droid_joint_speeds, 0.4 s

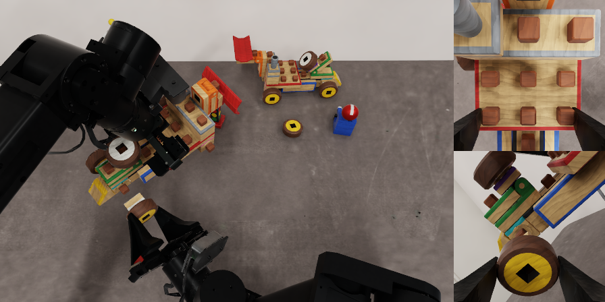R joints 68 117 45 85 29 33, 268 118 186, 77 61 19, 57 -53 -63, 51. L joints -32 105 119 -75 -3 23, 374 93 262, 40 -20 -90, -76 -62 -20, 77. Camera 19 -5 714, 58 -3 -81, -4 -100 0

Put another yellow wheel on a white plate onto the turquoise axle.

[0.00, 0.01, 0.02, -0.02, 0.00, 0.01, 0.56, 0.00, 0.00, 0.00, 0.00, 0.00, 0.00, 0.27]
